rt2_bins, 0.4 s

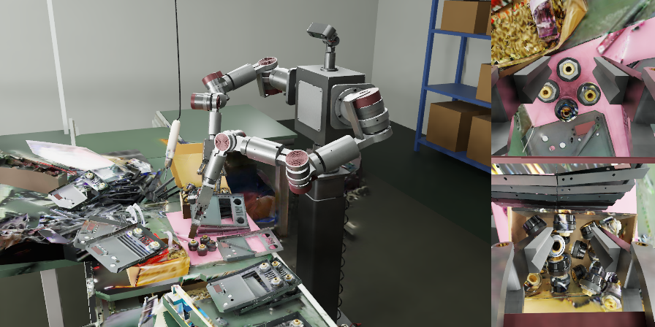R 445 -22 106, 16 24 -96, 98 -14 13, 46. L 587 238 69, 30 -12 -95, -35 -94 1, 48. Camera 938 1738 880, -32 -88 -34, -94 34 0

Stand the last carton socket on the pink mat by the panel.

0 125 131 127 127 130 124 113 128 128 128 128 128 128 100
